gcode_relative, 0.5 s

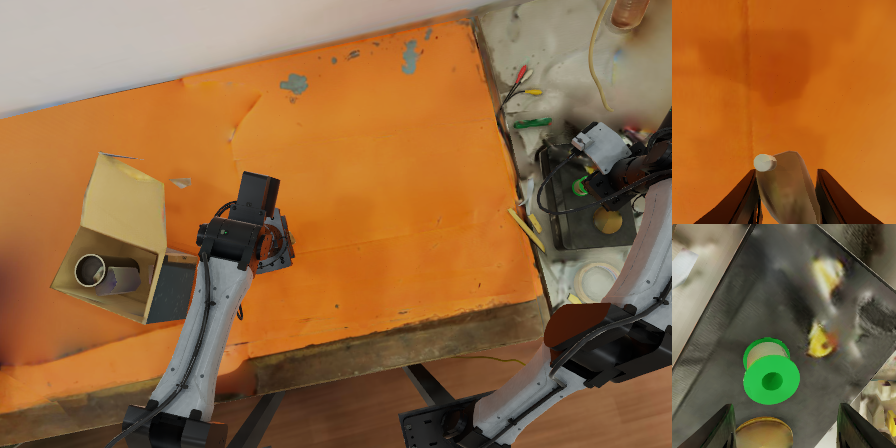R 378 -577 110, 15 -15 -98, 44 -88 20, 50. L 410 10 75, 5 -17 -98, 100 0 5, 28. Camera 307 -84 890, 13 -1 -99, -23 -97 -2

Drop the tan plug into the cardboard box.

T1 G91 G1 X0.0 Y0.0 Z0.0 A0.0 B0.0 C0.0 S50.3
T2 G91 G1 X-2.0 Y34.1 Z32.5 A2.7 B-1.7 C-0.7 S24.9
